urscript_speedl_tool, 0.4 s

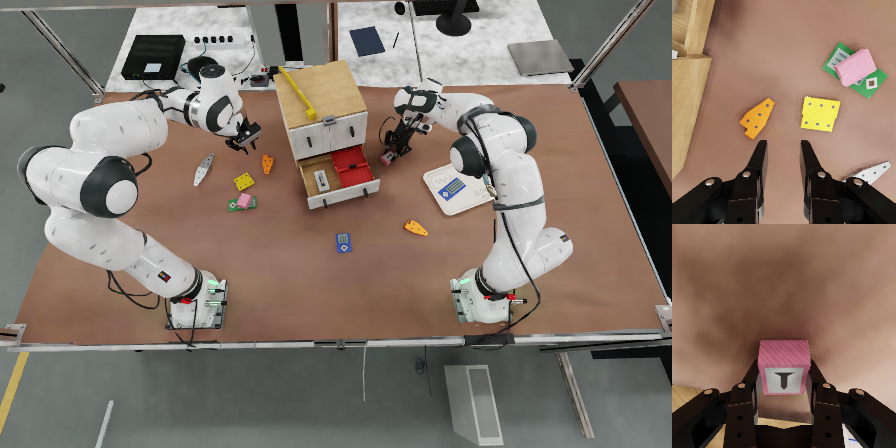R 218 1170 858, -38 87 -32, 64 0 -77, 41. L -344 970 754, 1 100 2, -77 2 -64, 29. Camera 1192, -2 91 41, 100 2 0

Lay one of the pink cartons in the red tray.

speedl(in_tool([-0.066, 0.004, -0.084, 0.02, 0.00, 0.03]), a=5) # right
rq_move(253) # right
speedl(in_tool([0.000, 0.000, 0.000, 0.00, 0.00, 0.00]), a=5) # left
rq_move(171) # left
